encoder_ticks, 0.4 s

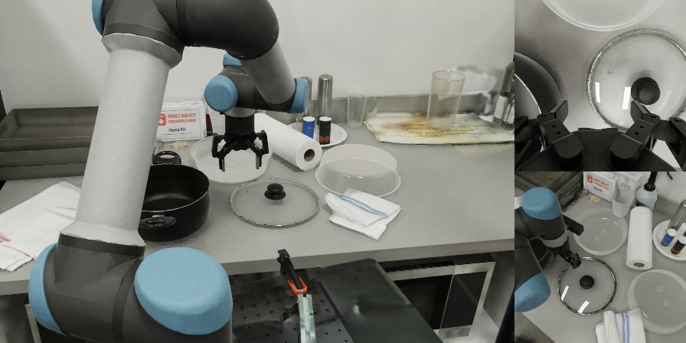R joints -198 -53 90 -127 -90 -25, 677 -80 121, 0 0 -100, 12 -99 0, 85. Camera -483 -68 734, 88 -4 -47, -5 -100 0
-206,1445,3072,605,1024,1763,85

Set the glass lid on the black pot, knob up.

-291,1497,3029,595,1024,1829,85
